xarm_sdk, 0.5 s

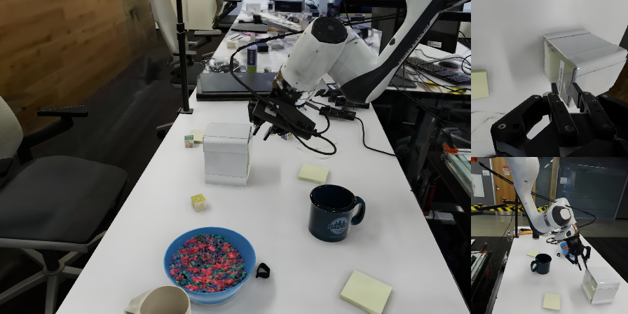R 622 -90 159, 35 -40 -85, 91 -4 40, 26. Camera 611 794 602, 8 -86 -51, -100 -9 0
arm.set_servo_cartesian([621.9, -90.2, 158.9, 154.6, 20.5, 77.8])
arm.set_gripper_position(252)

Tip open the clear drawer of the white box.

arm.set_servo_cartesian([631.5, -95.2, 162.4, 152.8, 24.3, 76.4])
arm.set_gripper_position(250)
